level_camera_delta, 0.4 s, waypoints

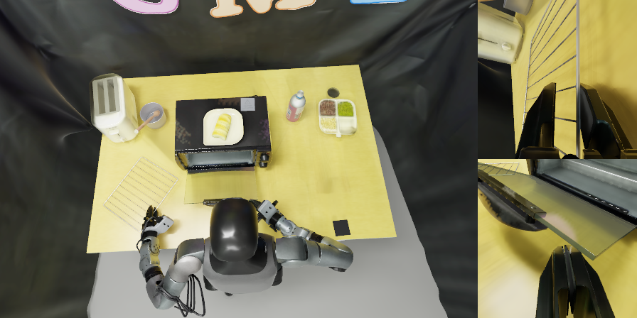R 38 1071 210, -72 30 63, 66 0 75, 0. L -351 1115 189, -13 38 91, 47 84 -28, 17. Camera 1149, -1 94 34, 100 1 0

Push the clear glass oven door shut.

R497468516503502502500 L497506500493500491501
